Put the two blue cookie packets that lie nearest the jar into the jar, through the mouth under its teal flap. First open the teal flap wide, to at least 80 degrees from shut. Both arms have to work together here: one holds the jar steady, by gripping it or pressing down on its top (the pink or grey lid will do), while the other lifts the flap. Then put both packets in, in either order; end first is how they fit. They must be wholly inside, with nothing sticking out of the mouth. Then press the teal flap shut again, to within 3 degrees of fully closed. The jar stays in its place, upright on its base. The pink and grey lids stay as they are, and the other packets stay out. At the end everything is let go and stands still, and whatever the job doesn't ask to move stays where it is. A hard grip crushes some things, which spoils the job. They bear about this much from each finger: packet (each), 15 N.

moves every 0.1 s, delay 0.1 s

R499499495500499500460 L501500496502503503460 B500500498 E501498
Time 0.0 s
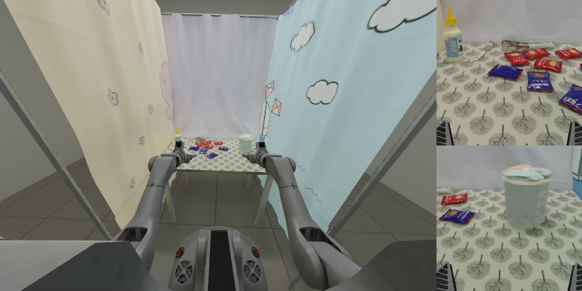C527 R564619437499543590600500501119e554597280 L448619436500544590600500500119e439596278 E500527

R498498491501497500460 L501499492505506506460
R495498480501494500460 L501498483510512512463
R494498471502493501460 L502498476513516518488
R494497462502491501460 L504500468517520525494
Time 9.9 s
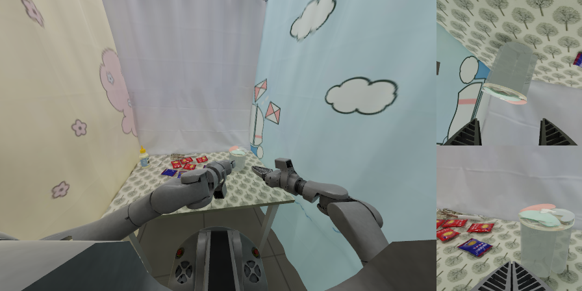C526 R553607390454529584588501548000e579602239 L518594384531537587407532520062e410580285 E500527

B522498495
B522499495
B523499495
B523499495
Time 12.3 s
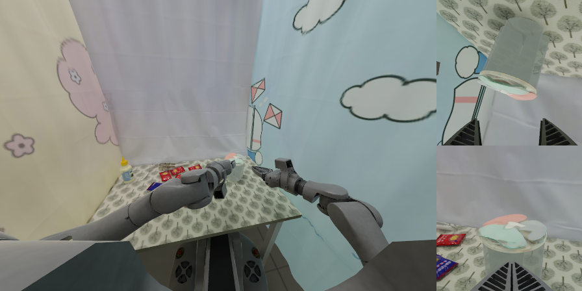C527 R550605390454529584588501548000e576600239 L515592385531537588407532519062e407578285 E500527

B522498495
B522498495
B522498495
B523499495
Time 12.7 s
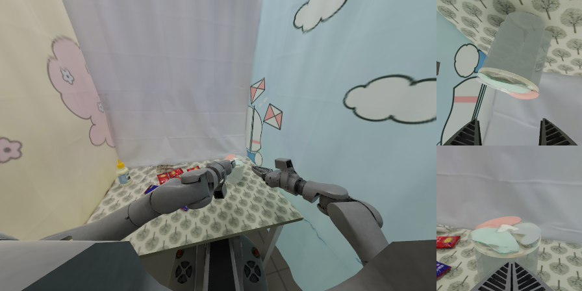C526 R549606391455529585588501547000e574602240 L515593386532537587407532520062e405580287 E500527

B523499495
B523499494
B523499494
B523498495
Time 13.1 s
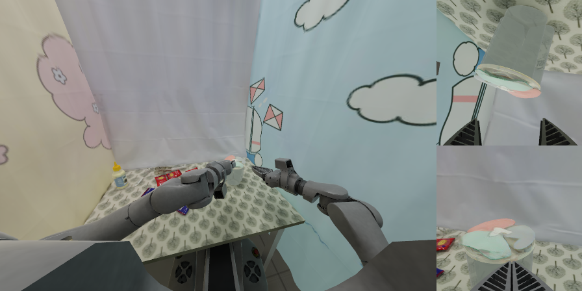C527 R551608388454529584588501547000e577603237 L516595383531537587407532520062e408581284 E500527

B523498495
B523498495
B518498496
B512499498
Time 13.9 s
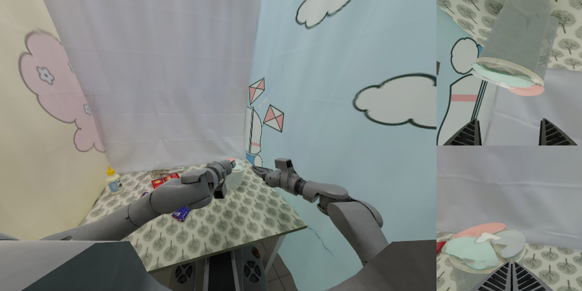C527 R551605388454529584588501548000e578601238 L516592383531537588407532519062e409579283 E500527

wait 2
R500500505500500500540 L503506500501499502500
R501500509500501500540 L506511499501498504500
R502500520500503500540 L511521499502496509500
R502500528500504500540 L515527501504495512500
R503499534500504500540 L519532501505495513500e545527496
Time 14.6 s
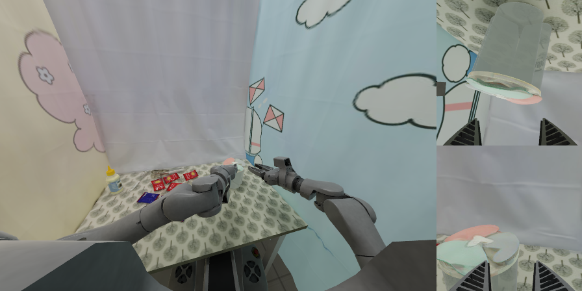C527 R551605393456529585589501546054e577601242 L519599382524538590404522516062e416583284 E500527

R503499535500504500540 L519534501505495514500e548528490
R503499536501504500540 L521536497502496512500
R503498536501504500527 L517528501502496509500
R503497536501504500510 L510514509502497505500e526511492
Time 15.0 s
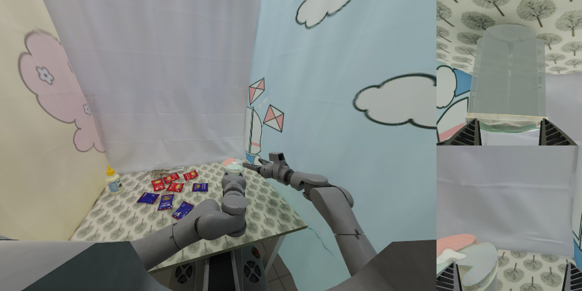C527 R553606406461529587591501541112e575602252 L525612383511535593401503510062e431591283 E500527

R502496535501504500500 L506505514e519509490
R501499528500503500500 L505506510
R500500522500502500500 L504504509
R499503513 L502501508e509506492
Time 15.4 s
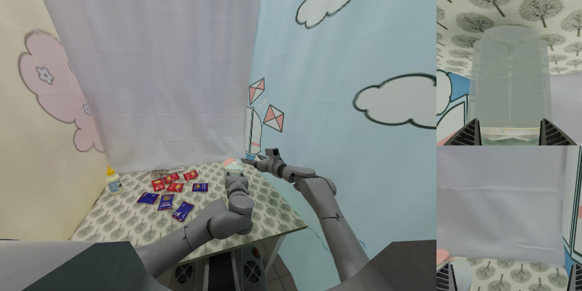C527 R554607418465529589593501536118e572601262 L527614388508534594400501508062e438593281 E500527

R498505506 L502500507e510508488
R498505502 L503505499
R498505501 L502503498
R498504500
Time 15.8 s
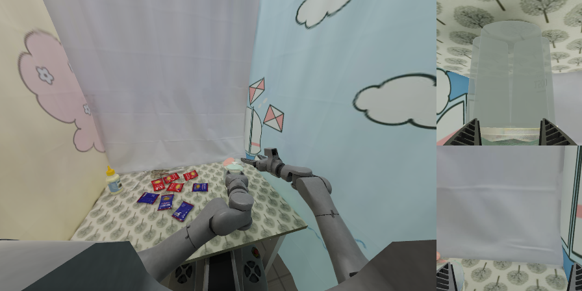C527 R555608420466529589593500536118e572601263 L528614390508534594400501508062e441595279 E500527

R498504499 Le508507487
R498504499 Le508507487
R498504500 L503504496
R498504500
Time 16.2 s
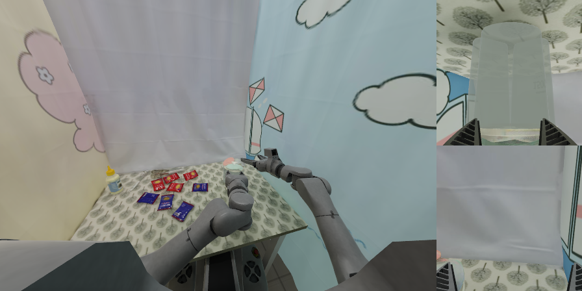C527 R555608420466528590593500536118e572601263 L528614390508534594400500508062e442596276 E500527

R498503499 L498499501
R497503499
R498503499
R498503499
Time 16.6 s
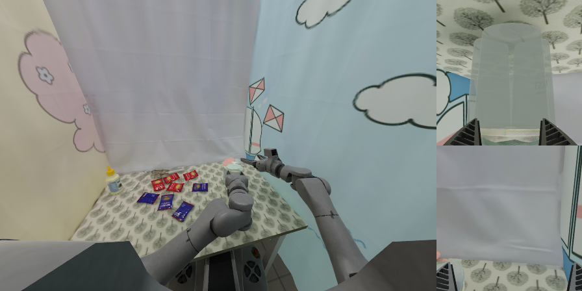C527 R554608421466528590593500536118e571601263 L528614390508534594400501508062e442596276 E500527

R499503499
R499502499
R499502499
R499503499
R499503499
R499502499
R499502499
R499503499
R499503499 L500499501
R499502499 L501498502
R499502499 L501495503
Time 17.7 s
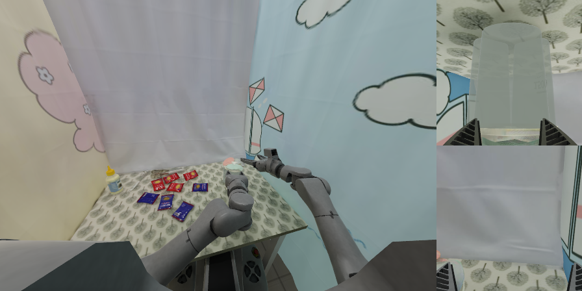C527 R554608421466528590593500536118e571601263 L528614390508534594400500508062e442597275 E500527

R499503499 L500492505e509502496
R499503499 L501490504e510503494
R499502499 L503491501
R499502499 L502488503
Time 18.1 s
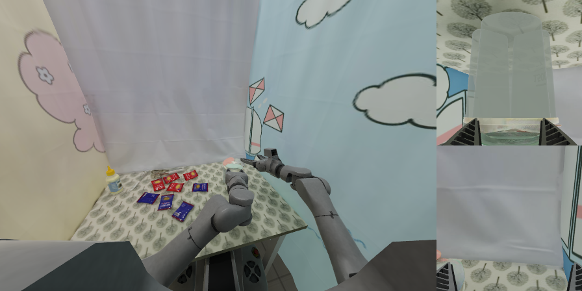C527 R554608421466528590593500536118e571601263 L528611392508534594400500508062e445597275 E500527

R499502499 L501486506
R499502499 L501486509e512499502
R499503499 L502487511e513499502
R499503499 L504490511
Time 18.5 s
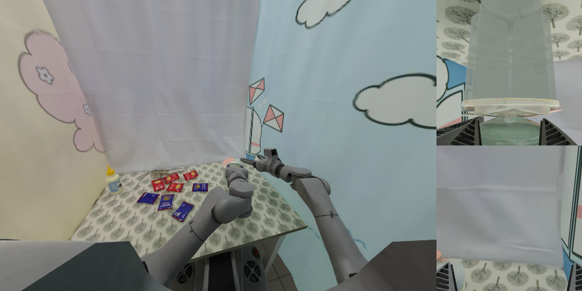C527 R554608421466528590593500536118e571601263 L528606394508534594400500508062e447597276 E500527

R499502499 L503491513
R499502499 L502493514
R499503499 L503496512
R499503499 L503498509
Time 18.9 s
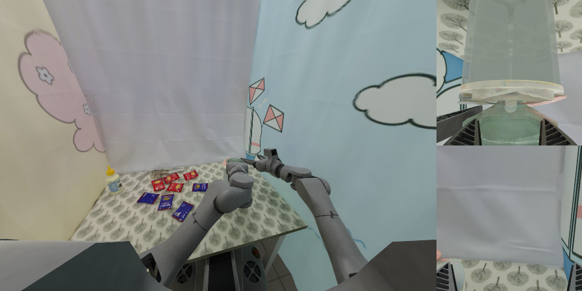C527 R554608421466528590593500536118e571601263 L528602399508534594400500508062e450596278 E500527

R499502499 L503499506e507499501
R500502499 L502500503e506500499
R500502499
R499502499 L500502500
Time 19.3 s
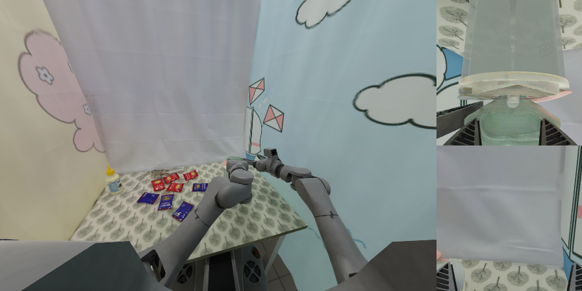C527 R554608421466528590593500536118e571601263 L529601402508534594400501508062e451595279 E500527

R499502500
R500502500
R500502499
R499502499
R499502500
R500502500
R500502499
R500502499
R499502500
R499502500
R500501499 L498501497499503501500
R500500499 L496501495498506502500
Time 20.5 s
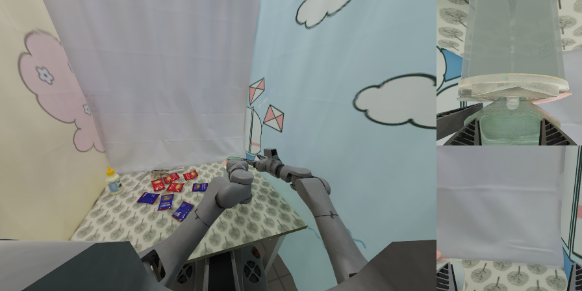C527 R554608421466528590593500536118e571601263 L529602401509534594400500509062e450595279 E500527

R500498498 L490503491495513503500
R501496498 L486505488493518504500
R503494493 L479506486492521507530
R506492487 L478507485491524509530
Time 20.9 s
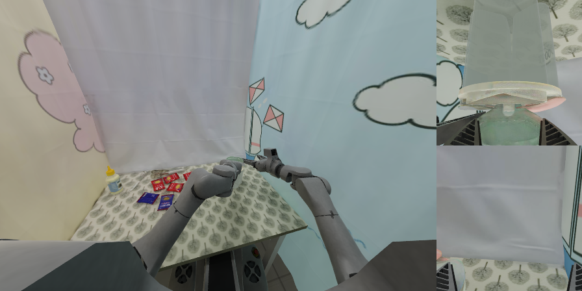C527 R554608419466529589593500536118e571601262 L525604397525543587404499529068e438593281 E500527

R509491481 L475507488489524511517e442461532
R509493476 L474509490488523513500e444446541
R506495474501499500460 L470508499489521515500
R504496473501498500460 L469508502489520517500
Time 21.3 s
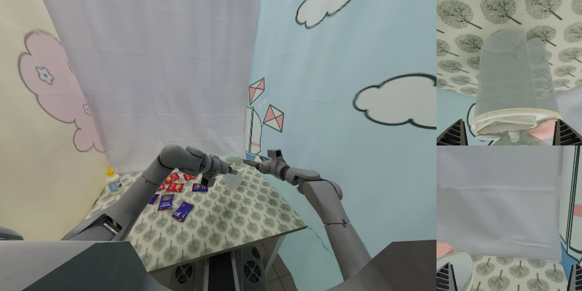C527 R556606412465529589593500536108e573602257 L519609390546561564421495561091e418577292 E500527

R499497474500497500460 L471509503489519518500
R496496476501496500460 L467505511490517519500
R494497477501496500460 L468502517492516519500
R494496478501496500462 L472500519493515519500
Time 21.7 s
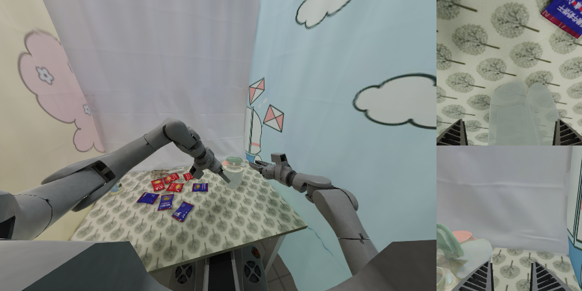C527 R555607402461529587591500540032e575602248 L510620384542584535444493583091e411546310 E500527

R493495478501496500477 L477500520494516519500e537412532
R494496478501496500500 L481501520494517519500e553421527
R495496480501496500500 L479502523496519519500e563438521
R496496482501497500500 L481505522496520518500
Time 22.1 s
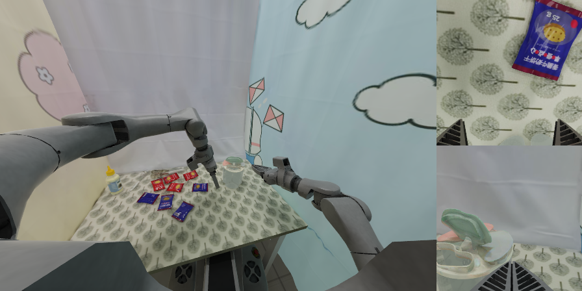C527 R552607393456529585589501546000e577602241 L497629385522597513467495594091e426519322 E500527

R497495488 L484511515496519515500
R498495492501498500500 L485514511496517513500
R500494497 L488513506497513508500e539498501
R502494500 L493509504498510505500e528497499
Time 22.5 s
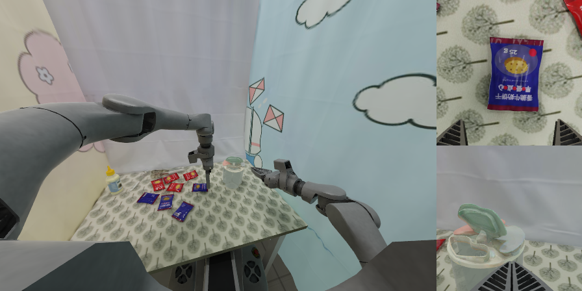C527 R550607388454530584588501548000e577601237 L487636389502600502491498600091e447511326 E500527

R502494501 L500499506500505502500
R502494501 L502498503
R502494501
R501496501
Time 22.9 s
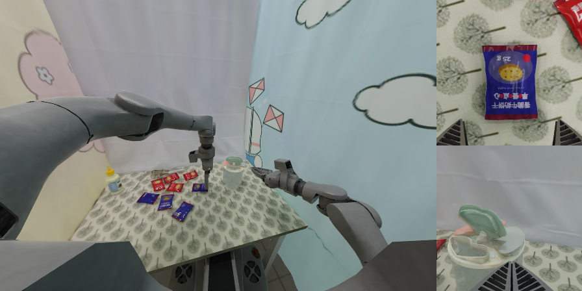C527 R550606388454529584587500548000e578601237 L486637390500600501497499600091e453510326 E500527

R500497500
hold
hold
hold
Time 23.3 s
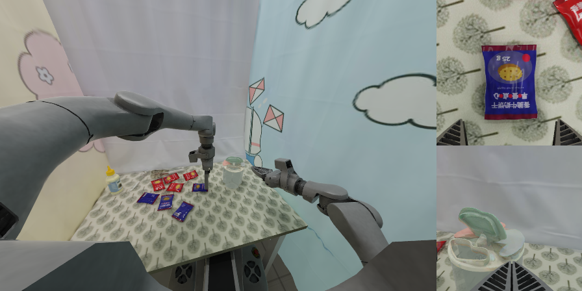C527 R550605388453529584587500549000e578601237 L486637390500600501497499600091e453511326 E500527

hold
L500504501500500500495
L500508501500500500495
L501515499500499499495
L501520499500498499495
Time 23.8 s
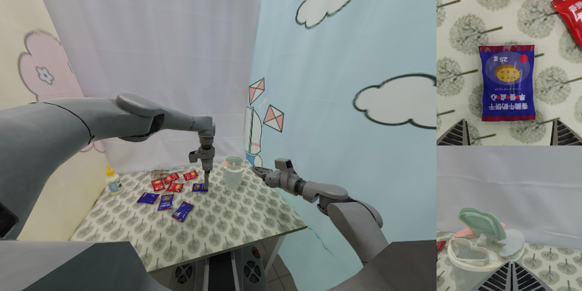C527 R550605388453529584587500549000e578601237 L486638391500600501497499600086e454512326 E500527

L501520499500498500495e514508499
L502517499e517506499
L505508502
L504506501
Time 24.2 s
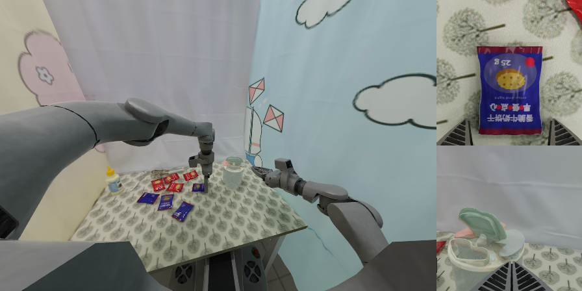C527 R550605388453529584587500549000e578601237 L485645391499600501495499600081e457515326 E500527

L502505499499500499495
L502504498499500499495
L502503498500500500495
L502502498500500500495e506498499
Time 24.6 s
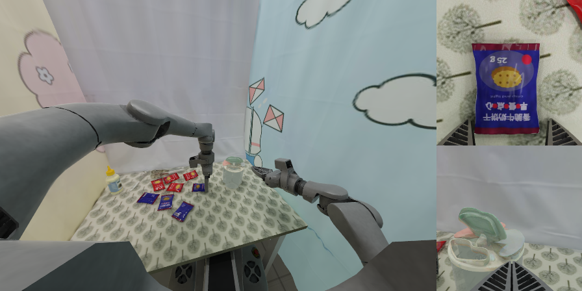C527 R550605388453529584587500549000e578601237 L486646391500600501495499600075e458516326 E500527

L501502498500499500495e506498499
L503498502500500499495
L502499500500500499495
L500501499500500500495
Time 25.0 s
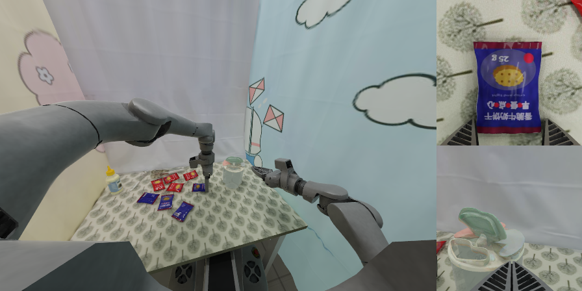C527 R550605388453529584587500549000e578601237 L486646391500600501495499600067e459515326 E500527

L500501499500500500495
L499500500500499500495
L500500501500499500495
L500500501500500500495
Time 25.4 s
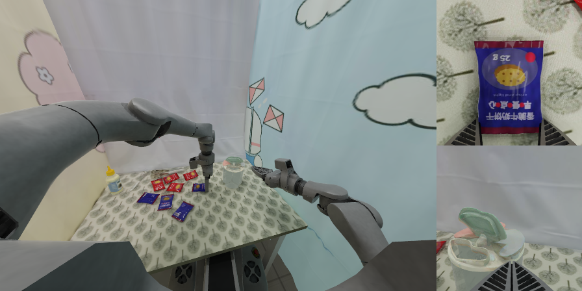C527 R550605388453529584587500549000e578601237 L486647391500600501495499600059e459515326 E500527

hold
hold
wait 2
L501497499
L501494499
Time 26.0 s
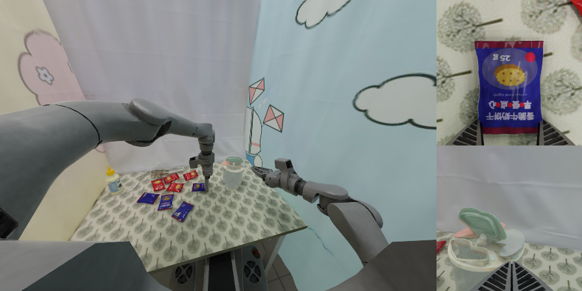C527 R550605388453529584587500549000e578601237 L486647391500600501495499600057e459515326 E500527

L505488501503497498500
L508483503505493496500
L512477506509489492500
L516474507512486489500
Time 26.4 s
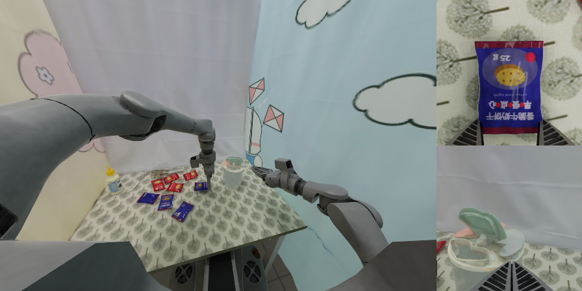C527 R550605388453529584587500549000e578601237 L491642391505600506489494599057e453510326 E500527

L514472505514483487500e442482493
L513473505516482485500e438495490
L511471504517482483500
L508473500516482482500
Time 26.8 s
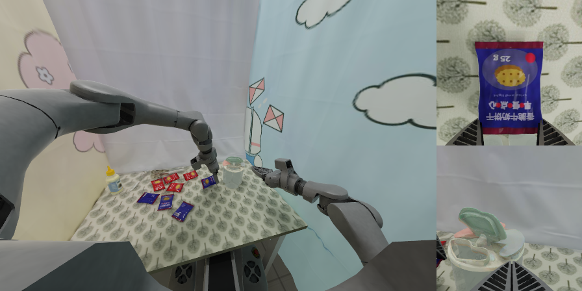C527 R550605388453529584587500549000e578601237 L501630394522593530465478591057e432506323 E500527

L505474497515483481500
L508472497516485480500
L508470495516486479500
L509470493516486478500
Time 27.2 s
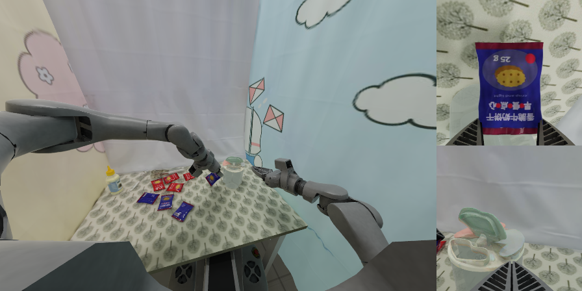C527 R550605388453529584587500549000e578601237 L506617395535574557439471574057e409514314 E500527

L509468493518487478500
L510467491518488478500
L513468487518488478500
L515468486518489478500
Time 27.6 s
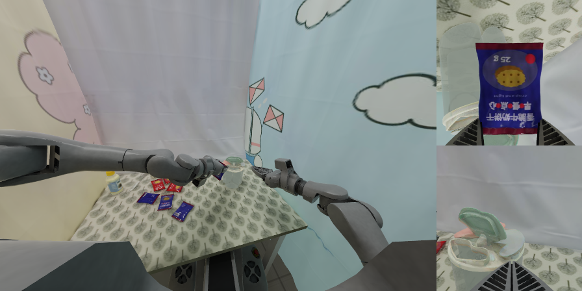C527 R550605388453529584587500549000e578601237 L511602394541543581420475554057e400528307 E500527

L523471485517488479500
L528472488517487481500
L533478495512486484500e553565511
L533484503507484486500e558571498
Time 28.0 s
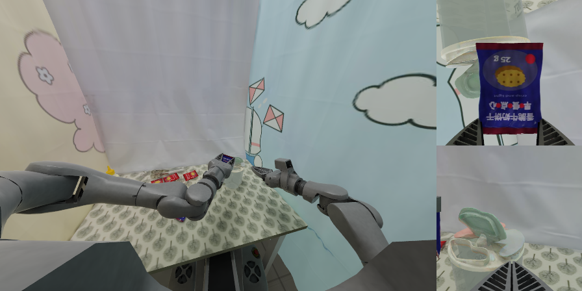C527 R550605388453529584587500549000e578601237 L518586392531509595406487532056e410549308 E500527

L526499507501486491500
L520511508496488495500
L511508507496492498500e530541479
L507512502496496499500e519527483
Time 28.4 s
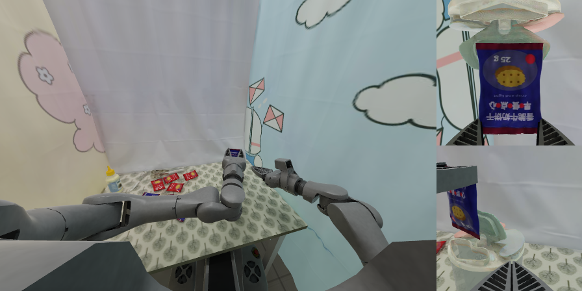C527 R550605388453529584587500549000e578601237 L526581397513502599401498513056e428570306 E500527

L503509500497498500500
L501504500
hold
L498501501
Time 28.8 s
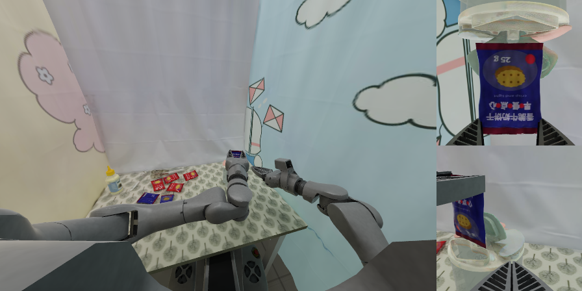C527 R550605388453529584587500549000e578601237 L528584397511505599401500511056e432576303 E500527

L497501501
L497501501
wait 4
L499502499501500500500
L499504499
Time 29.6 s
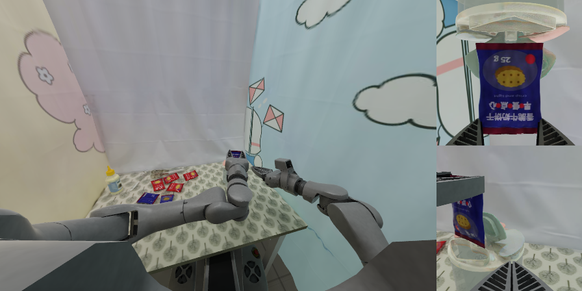C527 R550605388453529584587500549000e578601237 L527584398510506599401499510056e432577302 E500527

L499509497503500499500e500517482
L500512496504501498500e501523476
L501526493502501498500
L501525495503500498500
